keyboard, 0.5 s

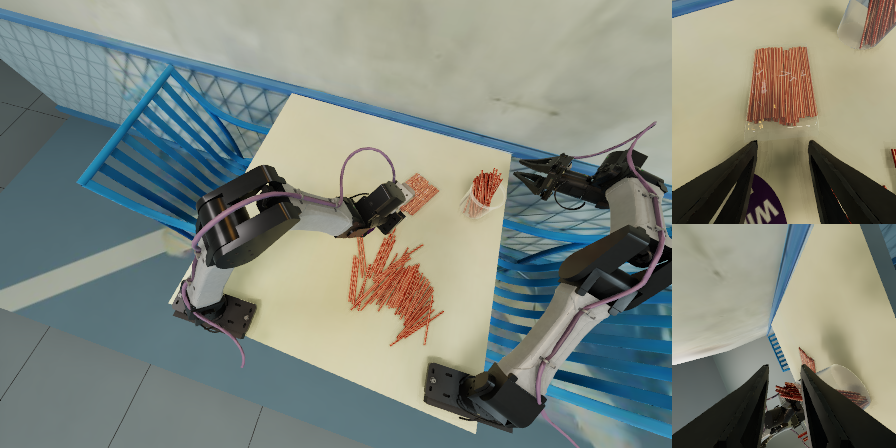R 507 590 403, -68 36 64, 7 90 -44, 32. L 161 666 315, 55 70 45, 64 0 -77, 50. Camera 699, 0 93 38, 100 0 0

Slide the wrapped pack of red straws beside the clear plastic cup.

R> x1 L> f11 x1
